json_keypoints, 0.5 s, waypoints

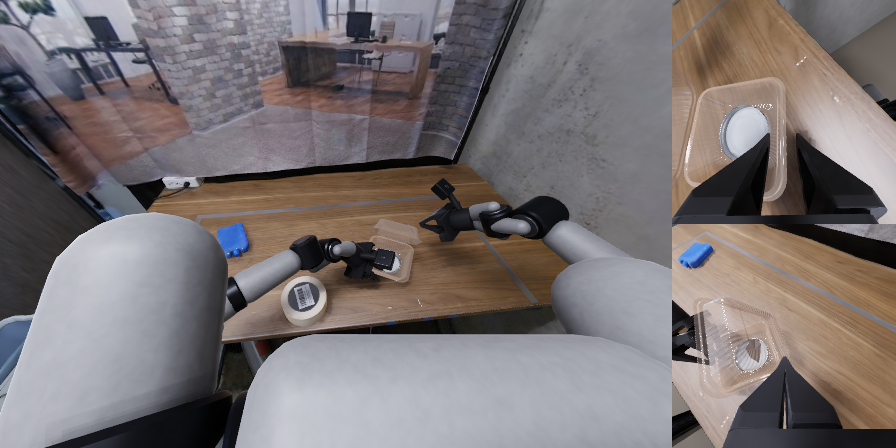R 492 -193 139, 50 55 -67, 72 -70 -4, 0. L 395 -63 36, -5 -68 -74, -89 37 -28, 31. Base. Camera 66 59 574, 70 0 -71, 0 -100 0
{"right": {"points": [432.6, -259.7, 219.3, 485.3, -186.4, 139.6, 499.6, -200.4, 138.8]}, "left": {"points": [401.0, 18.0, 124.5, 372.7, -53.8, 29.2, 417.8, -72.3, 43.3]}, "base": [0.0, 0.0, 0.000]}

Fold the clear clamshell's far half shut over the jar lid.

{"right": {"points": [449.2, -218.4, 227.8, 501.8, -149.8, 143.9, 515.9, -164.0, 143.6]}, "left": {"points": [407.3, 50.0, 157.8, 377.7, -23.8, 63.5, 429.9, -40.3, 76.9]}, "base": [-0.3, 0.3, 0.000]}
